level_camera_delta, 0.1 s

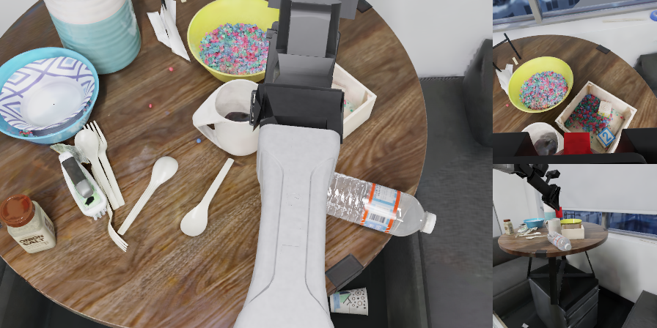R 63 586 437, 8 60 79, 99 5 -14, 26. Camera 761, 0 87 49, 100 0 0

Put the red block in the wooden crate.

R523528544502492497474
